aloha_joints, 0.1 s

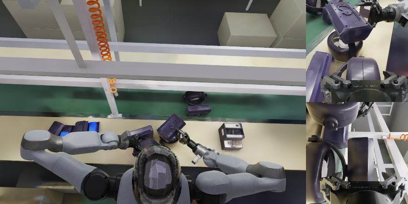R joints -23 18 -73 105 -40 -2 48, 397 -134 165, 63 78 0, 0 0 100, 101. L joints 152 23 -74 -128 -72 13 5, 297 39 138, 16 -71 -68, -92 -36 16, 102. Camera -86 19 1341, 51 0 -86, 3 -100 2
[2.648, 0.394, -1.292, -2.228, -1.255, 0.220, 0.086, 1.00, -0.409, 0.321, -1.280, 1.827, -0.697, -0.036, 0.834, 0.99]

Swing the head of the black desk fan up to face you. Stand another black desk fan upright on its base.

[2.649, 0.395, -1.293, -2.228, -1.256, 0.221, 0.085, 0.59, -0.412, 0.322, -1.280, 1.829, -0.686, -0.041, 0.837, 0.60]
